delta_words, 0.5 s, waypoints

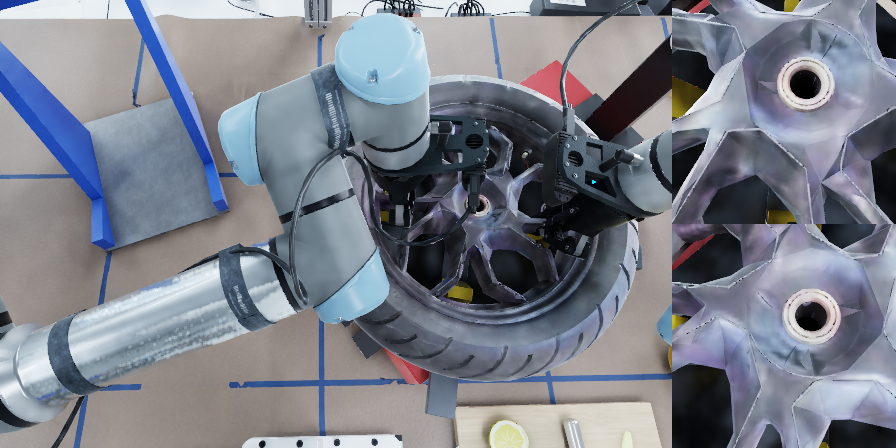R 300 591 209, -21 98 5, 22 0 97, 14. L 109 592 242, 22 98 -3, -10 -1 -99, 14. Camera 794, 1 94 33, 100 -1 0

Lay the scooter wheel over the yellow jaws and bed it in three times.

R down 29 near 15 tipnear 1 tipright 1 close 14 L left 5 down 20 near 12 tipnear 1 tipleft 1 close 14
